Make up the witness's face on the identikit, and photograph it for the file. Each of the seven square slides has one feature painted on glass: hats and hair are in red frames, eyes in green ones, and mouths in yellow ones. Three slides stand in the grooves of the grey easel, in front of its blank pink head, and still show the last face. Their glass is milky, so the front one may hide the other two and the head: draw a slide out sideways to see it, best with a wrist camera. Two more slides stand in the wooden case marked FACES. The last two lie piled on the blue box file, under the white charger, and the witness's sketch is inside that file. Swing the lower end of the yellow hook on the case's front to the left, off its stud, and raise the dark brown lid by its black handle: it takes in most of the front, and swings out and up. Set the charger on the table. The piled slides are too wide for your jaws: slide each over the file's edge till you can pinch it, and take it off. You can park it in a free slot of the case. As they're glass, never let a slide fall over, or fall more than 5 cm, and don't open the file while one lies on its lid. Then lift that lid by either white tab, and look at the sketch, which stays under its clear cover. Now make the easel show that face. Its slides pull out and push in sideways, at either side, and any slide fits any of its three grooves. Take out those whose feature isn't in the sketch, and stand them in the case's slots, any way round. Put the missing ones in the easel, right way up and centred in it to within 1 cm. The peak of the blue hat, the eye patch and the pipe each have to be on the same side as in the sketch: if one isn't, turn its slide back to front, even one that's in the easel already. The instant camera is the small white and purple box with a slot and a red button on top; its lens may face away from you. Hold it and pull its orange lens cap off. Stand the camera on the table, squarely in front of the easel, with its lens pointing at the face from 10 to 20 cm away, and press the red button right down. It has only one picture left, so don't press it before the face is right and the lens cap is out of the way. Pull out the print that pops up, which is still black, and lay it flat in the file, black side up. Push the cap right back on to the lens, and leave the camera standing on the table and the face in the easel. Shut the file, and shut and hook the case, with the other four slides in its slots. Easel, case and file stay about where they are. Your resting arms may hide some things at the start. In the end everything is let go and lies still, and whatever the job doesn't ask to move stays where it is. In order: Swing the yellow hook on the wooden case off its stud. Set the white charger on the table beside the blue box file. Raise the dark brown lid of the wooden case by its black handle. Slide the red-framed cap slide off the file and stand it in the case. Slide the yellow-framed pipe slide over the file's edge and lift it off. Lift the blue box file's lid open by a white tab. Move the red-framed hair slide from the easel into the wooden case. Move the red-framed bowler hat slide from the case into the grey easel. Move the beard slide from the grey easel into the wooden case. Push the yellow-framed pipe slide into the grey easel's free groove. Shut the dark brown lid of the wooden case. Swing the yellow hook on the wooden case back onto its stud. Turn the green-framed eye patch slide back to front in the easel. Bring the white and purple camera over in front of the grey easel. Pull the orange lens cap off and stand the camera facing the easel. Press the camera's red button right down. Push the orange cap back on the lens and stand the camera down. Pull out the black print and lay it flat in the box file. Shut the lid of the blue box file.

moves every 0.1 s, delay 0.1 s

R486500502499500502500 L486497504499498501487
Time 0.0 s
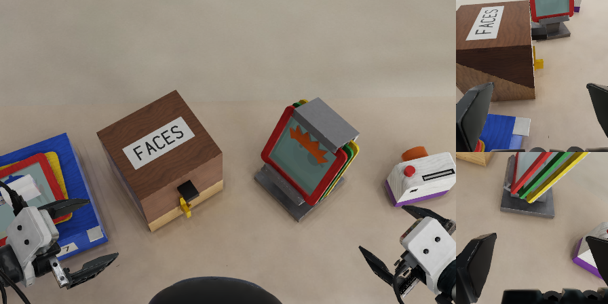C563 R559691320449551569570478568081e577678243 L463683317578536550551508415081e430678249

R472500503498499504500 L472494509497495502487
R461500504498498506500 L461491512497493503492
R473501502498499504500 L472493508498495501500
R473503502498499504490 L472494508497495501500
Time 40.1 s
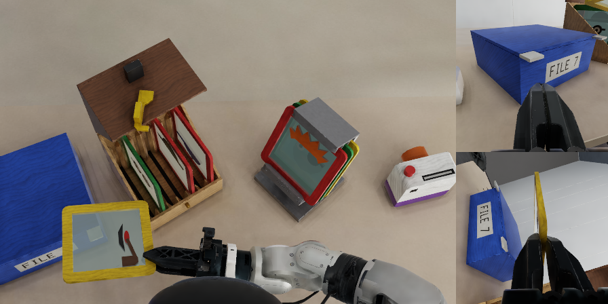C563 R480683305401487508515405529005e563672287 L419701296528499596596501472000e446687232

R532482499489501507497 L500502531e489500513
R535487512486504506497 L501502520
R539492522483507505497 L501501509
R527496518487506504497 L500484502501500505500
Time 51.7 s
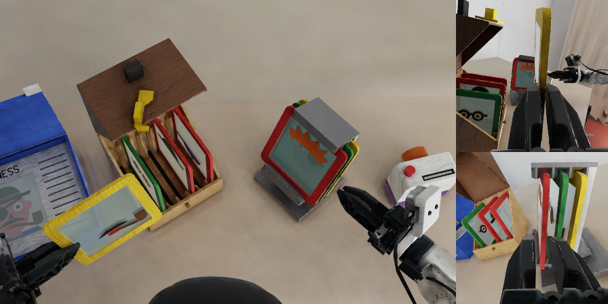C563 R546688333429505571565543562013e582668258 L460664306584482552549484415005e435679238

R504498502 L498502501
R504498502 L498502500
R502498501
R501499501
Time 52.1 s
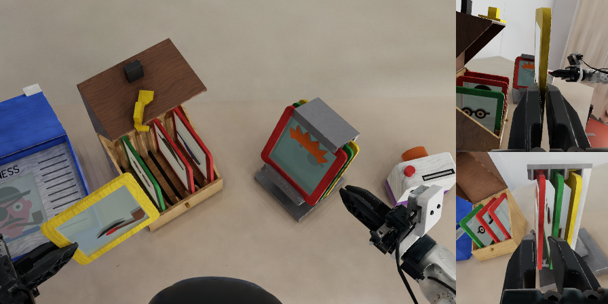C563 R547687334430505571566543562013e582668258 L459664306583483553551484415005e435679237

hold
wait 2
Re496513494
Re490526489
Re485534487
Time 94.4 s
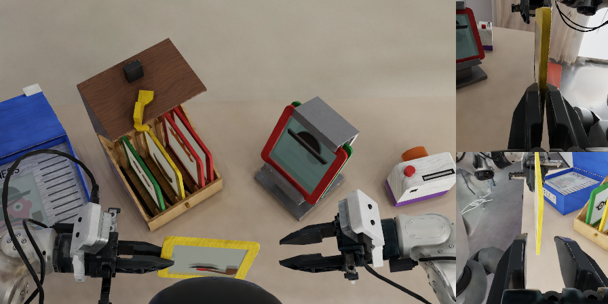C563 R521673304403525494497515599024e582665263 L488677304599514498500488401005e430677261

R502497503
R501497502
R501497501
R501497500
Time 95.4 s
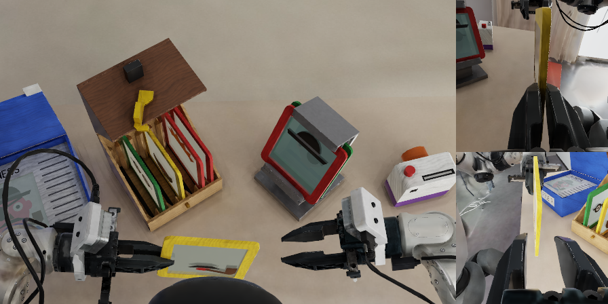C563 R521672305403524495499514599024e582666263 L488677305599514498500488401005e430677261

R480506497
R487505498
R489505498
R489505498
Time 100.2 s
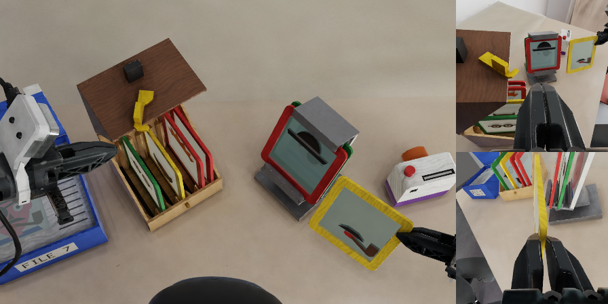C563 R565685318417531546555541573005e585661254 L473642329579536550554498416000e425640267

R517509522494515496497 L485512538500480504500
R501506518496508498497 L485514520497487504500
R496504510497503499497 L487508507498493502500
R499505503497501499497 L492500504500496501500
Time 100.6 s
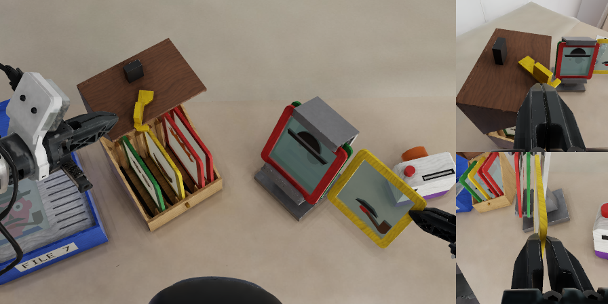C563 R568686325424535555565542563005e584661257 L471646338569538561567499425000e426643272

R502503499 L494497503
R502502499 L495496503
R502502499 L495499502
R502502499 L497499502
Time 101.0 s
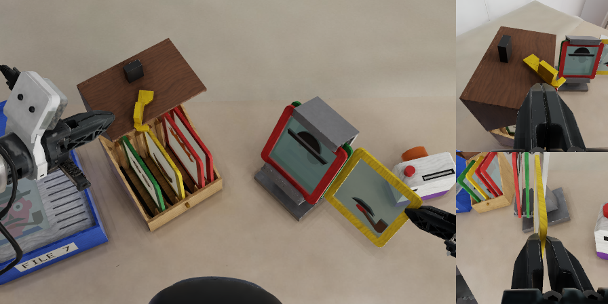C563 R568687325424536554565543563005e584662257 L470645339568539562568499426000e426643272

R502501499 L498499501
R502501499 L499498501
hold
hold
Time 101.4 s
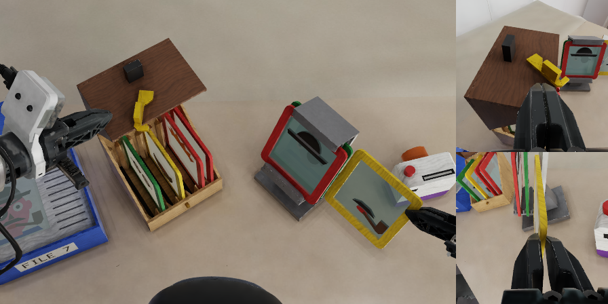C563 R568687325424537554565543562005e584661257 L470645339567539563568500427000e426643272

hold
hold
R499500502 L502513503
R497500505 L504527507501499500500
R493500508 L508525501503498499500
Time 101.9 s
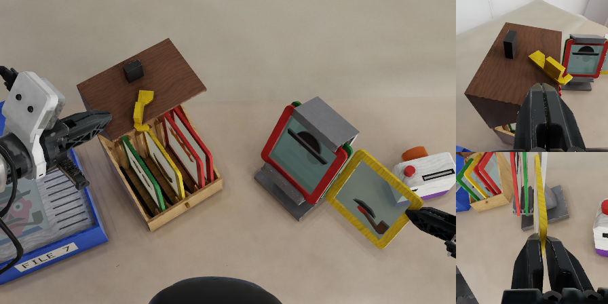C563 R568687325425537555566542562005e584662258 L469651340566540563570498428000e425643271

R490500509 L512512493505498498500
R488501510 L511510489502497498500
R486501510 L510509490501497498500
R487501510 L509509490502497499500e497515494
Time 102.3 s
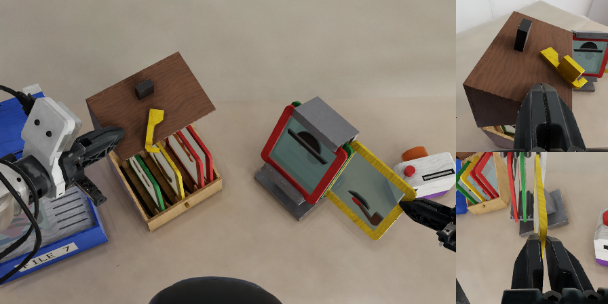C563 R565687329425537555566542562005e584662260 L473655337566535567571499430000e424646266

R487501510 L509510489503496499500e496524495
R486501513 L512517485504494499500
R483501515 L514522481505492499500
R482500516 L514528480506493498500
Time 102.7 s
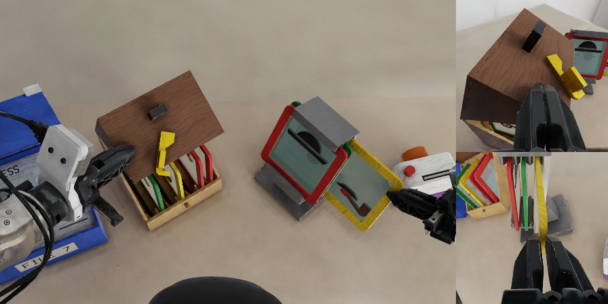C563 R561687333425537554566543562005e583664263 L476662332562531572576498435000e423655263

R482500516 L514529481507494498500
R482500517 L512527485508497498500
R482501517 L512528487507499499500
R482501517 L509528490506501499500
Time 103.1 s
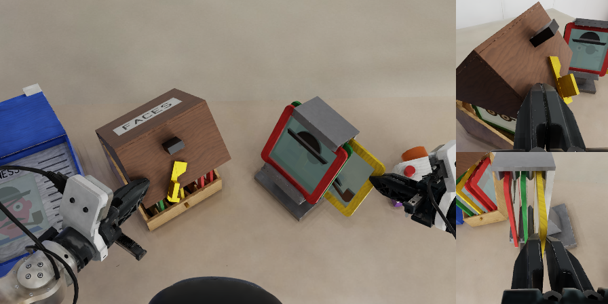C563 R555687339425537554566543562005e581665268 L479672328557523579581499441000e426669256

R482500517 L509528492506502499500
R482500517 L508532493505499499500
R482500517 L507536494503495499500
R487500512 L506537495500490501500
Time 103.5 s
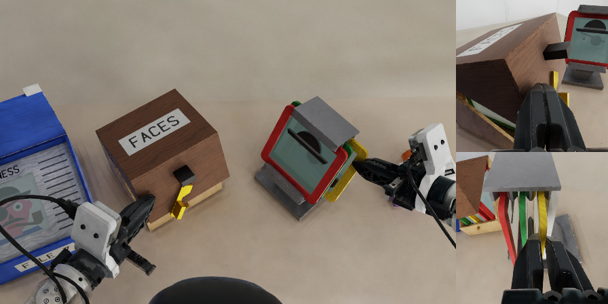C563 R550687345425537554566543562005e578666273 L479683327554517583584500445000e431678250

R493500506 L505537497498487502500
R497500502 L503534498496484502500
R496500501 L502530499495484501500
R496500501 L504520498496490501500
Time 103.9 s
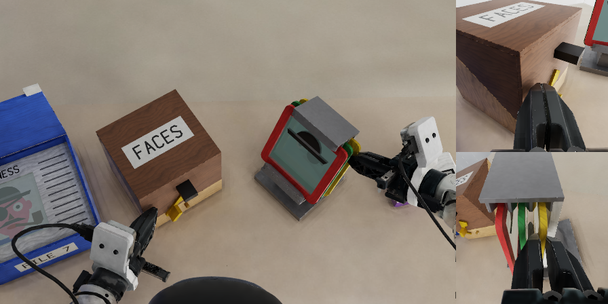C563 R549687346425537554566543562005e577666275 L478695328535521591593501464000e438686247

R497500501 L504517498497492501500
R498499501 L503515498497492501500
L501515499497492500500
L501513499497493500500
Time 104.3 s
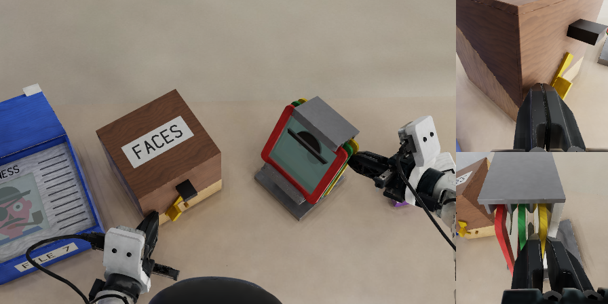C563 R548687346425537554566543562005e577666275 L478700328524524594597501475000e442689247

L501510499498494500500
L503505498499497500500
L504502496e498499501
L505499496
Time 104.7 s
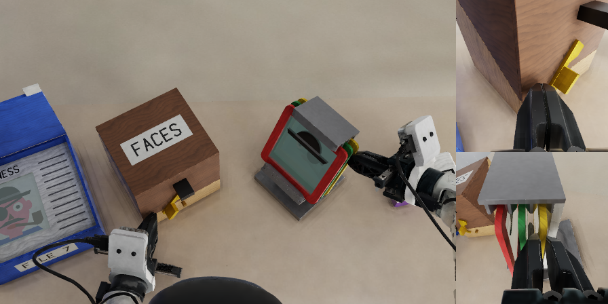C563 R548687346425537554566543562005e577666275 L477703329518526595598502481000e444691247

L506499496
L507498493
L508498490
L509497489500502498500
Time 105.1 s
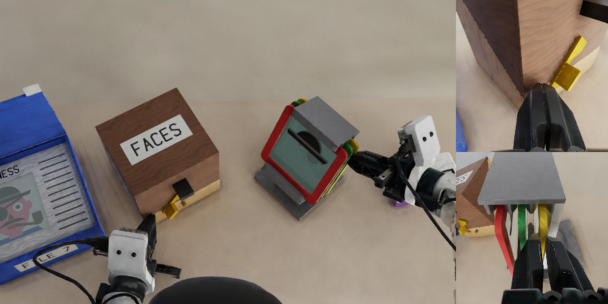C563 R548687346425537554566543562005e577666275 L476704328517527595598502482000e444690247

L508496489
L508496492
L507496495
L507497497
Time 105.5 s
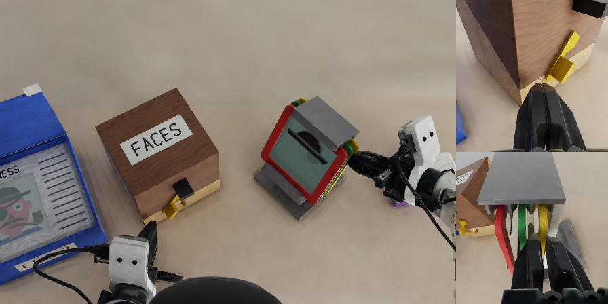C563 R548687346425537554566543562005e577666275 L477704326517527595598501482000e443690245

L507497497
L506497497
L506497497
L505497497
L503499498
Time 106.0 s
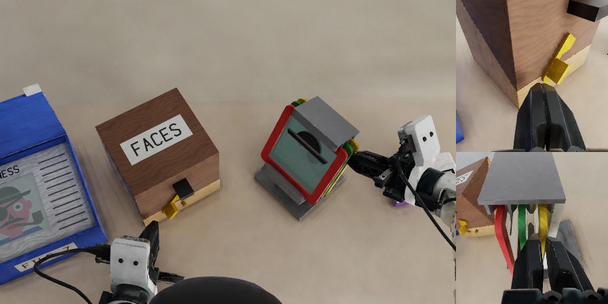C563 R548687346425537554566543562005e577666275 L478703326518526595598501481000e443690245

L502500499
hold
hold
hold
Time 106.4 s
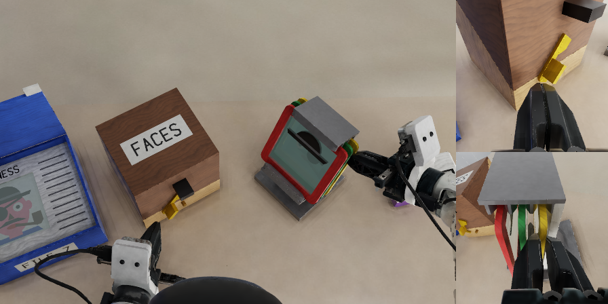C563 R548687346425537554566543562005e577666275 L478703325519526595598500480000e443690245

hold
R500500500500501500514
R500500500500501500508 L499500500
R504500495 L501502505500503500500
R508500490 L502503510500507500500
R511500488 L504499512500505500500
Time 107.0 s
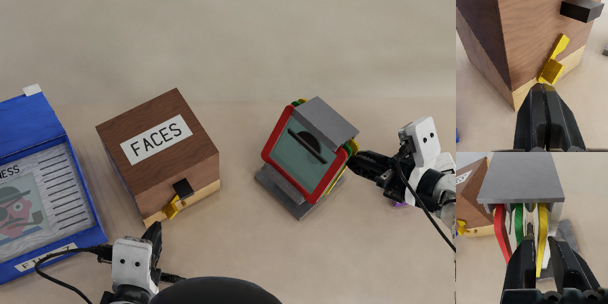C563 R549688345425538554566543561012e578666274 L479703327523526594597501476000e443690246

R512499489 L506493510
R517498484 L505494505
R522498479 L503497501
R505497484504501503500 L503505501
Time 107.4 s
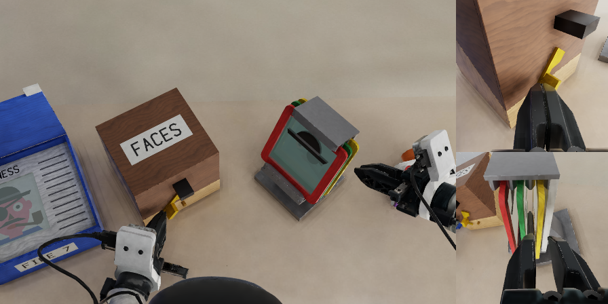C563 R555688339425538554566543561012e580666269 L481701329525526593597501474000e443691250

R485494493507502506500 L505511503
R483493499506501505500 L507514506
R492494501503501502500 L508513507
R500498501 L511511507
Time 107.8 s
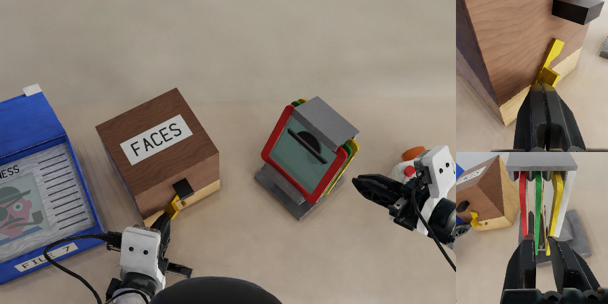C563 R551687337424531557565542563012e581668265 L483705330524526593597501475000e445692251

L512510508
L509506505
L504503502
hold
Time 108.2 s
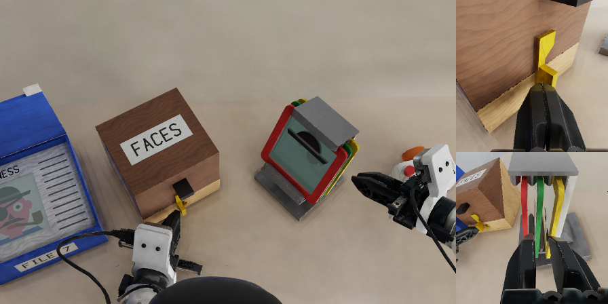C563 R551686338424531558565542563012e581668265 L485708332524526593597501475000e448694252

hold
L500498496
L499496492
L498495490
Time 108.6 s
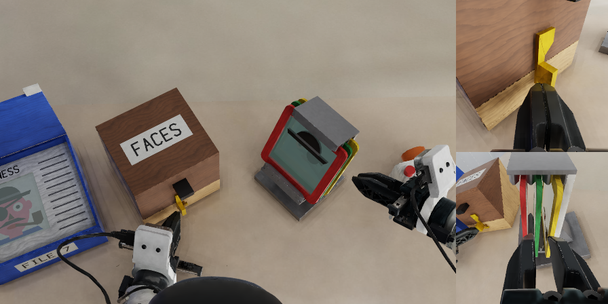C563 R551687337424531558565542563012e581668265 L485708331524527593597501475000e447693251

L498494492
L498495493
L498494494
L498495493
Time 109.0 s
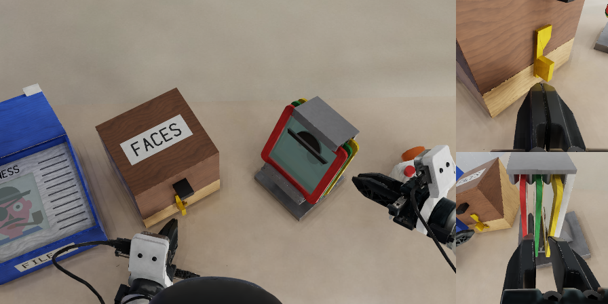C563 R551687337425531558565543563012e581668265 L484707328524527593597501474000e446692249

L498495494
L499496497
L500497499
hold
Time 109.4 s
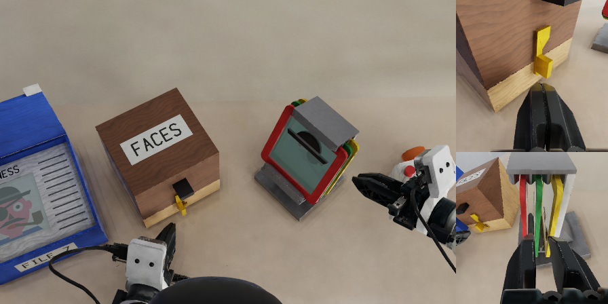C563 R551687337425531558565543563012e581668265 L484706326525526593597500474000e445691247

hold
R496499504
R491499508
R487500511
R486504511
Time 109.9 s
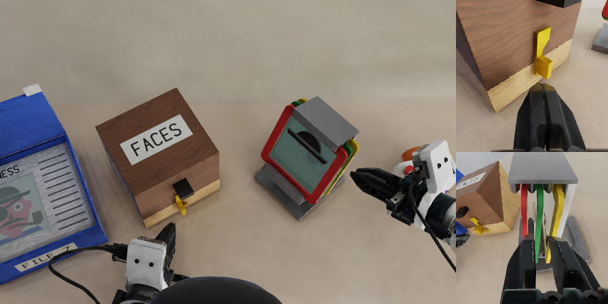C563 R549685340424530558565542563012e580668267 L484706326524526593597501475000e445691247

R487504512
R487504512499501500500
R492505507
R495504502
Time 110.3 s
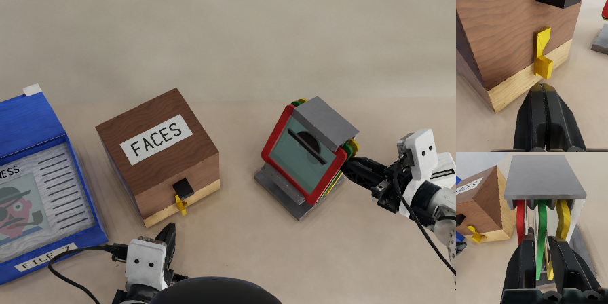C563 R546686344425530559566542562012e579669270 L484706326524526593597501475000e445691247

R497503500
R497503500
R496503500499499500489
R497503500499499500489
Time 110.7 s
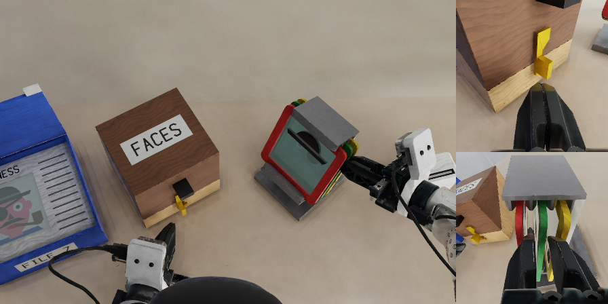C563 R545686344425531559566543562005e578669270 L484706326524526593597501475000e445691247

R498501500
R498501500
R499501500
R504501495
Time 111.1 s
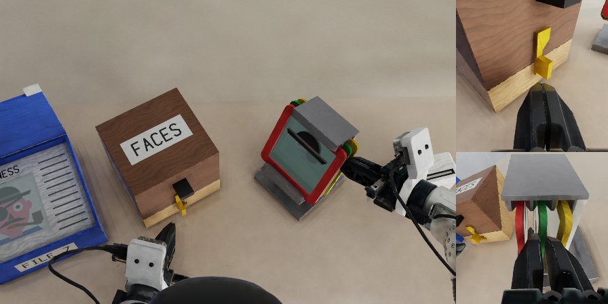C563 R545686344425531559566543562005e578669270 L484706326524526593597501475000e445691247

R508501490
R511501488
R508501491
R507501493
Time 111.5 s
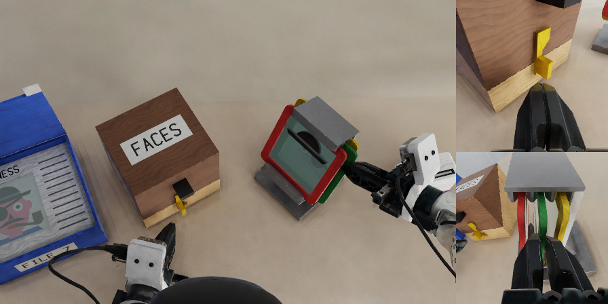C563 R547686341425530559566542562005e579669268 L484706326524526593597501475000e445691247

R507501493
R508501492
R508501492
R508501492
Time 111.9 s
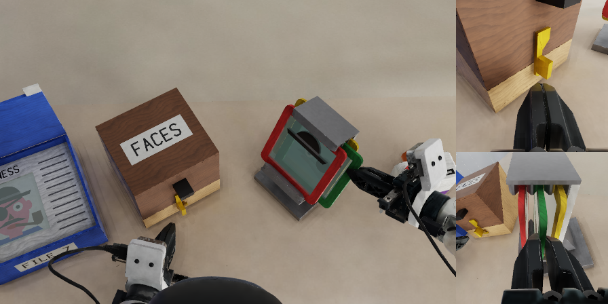C563 R549686339425530558565542563005e580668266 L484706326524526593597501475000e445691247

R507501493
R505501495
R503501497
R502500498
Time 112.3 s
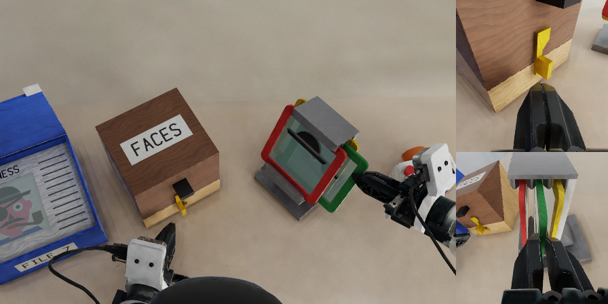C563 R550686338425530558565542563005e581668265 L484706326524526593597501475000e445691247

R502501498
R502501498
hold
hold
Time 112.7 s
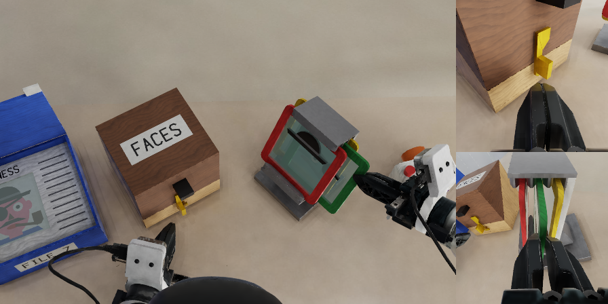C563 R551686338425530558566543562005e581668264 L484706326524526593597501475000e445691247

hold
hold
R507501493501500501497
R513501487
R516500483
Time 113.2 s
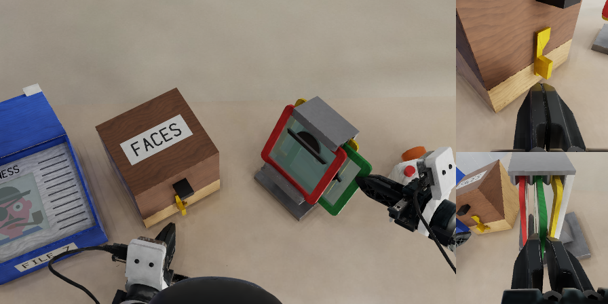C563 R553687335425530558565543562005e582667262 L484706326524526593597501475000e445691247

R516499484
R517498484
R518497484
R519495484
